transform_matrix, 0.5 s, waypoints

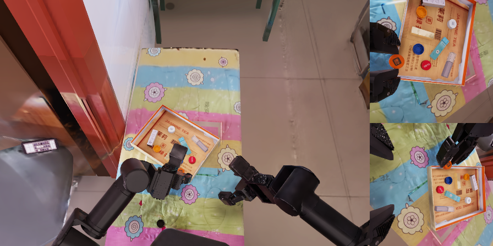R 427 -119 114, 33 47 -82, 82 -57 0, 82. L 471 55 76, 46 -18 -87, -36 -93 0, 29. Camera 42 7 1267, 48 3 -88, 6 -100 0
right matrix: 0.470 0.820 0.327 0.427 0.669 -0.573 0.473 -0.119 0.575 -0.004 -0.818 0.114; gripper: 0.082
left matrix: 0.809 -0.360 0.464 0.471 -0.311 -0.933 -0.183 0.055 0.499 0.004 -0.867 0.076; gripper: 0.029

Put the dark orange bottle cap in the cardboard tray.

right matrix: 0.470 0.820 0.327 0.427 0.670 -0.572 0.474 -0.119 0.575 -0.004 -0.818 0.114
left matrix: 0.862 -0.098 0.498 0.589 -0.083 -0.995 -0.051 0.100 0.500 0.002 -0.866 0.060; gripper: 0.000
